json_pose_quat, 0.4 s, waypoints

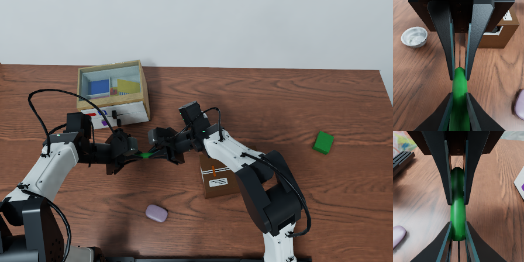R 319 112 133, -19 89 -41, 98 21 2, 15. L 310 153 143, 19 -77 -61, -97 -23 -2, 15. Camera 18 -35 879, 46 1 -89, 2 -100 -1
{"right": {"position": [0.319, 0.112, 0.133], "rotation": [0.421, -0.522, -0.656, -0.346], "gripper": 0.015}, "left": {"position": [0.310, 0.153, 0.143], "rotation": [0.268, 0.700, -0.560, 0.353], "gripper": 0.015}}

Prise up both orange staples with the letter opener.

{"right": {"gripper": 0.000}, "left": {"position": [0.312, 0.153, 0.144], "rotation": [0.265, 0.700, -0.559, 0.356], "gripper": 0.056}}
